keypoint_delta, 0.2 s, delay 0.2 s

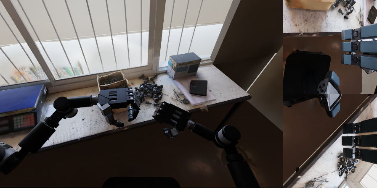R 130 691 433, 5 96 28, 34 25 -91, 37, tips -111 -64 131, -105 -107 131, -81 -126 132, -59 -146 125. L -71 556 370, 6 98 -19, 70 9 71, 36, tips -112 67 130, -103 106 130, -80 126 130, -57 145 123. Base. Camera 779, 0 71 71, 100 0 0

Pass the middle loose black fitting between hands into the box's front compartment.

R500500500501501496498499504t500500500i499499500m500500500r500500500 L500500500497500497503501503t501500500i500500500m500500500r500500500 B517510492
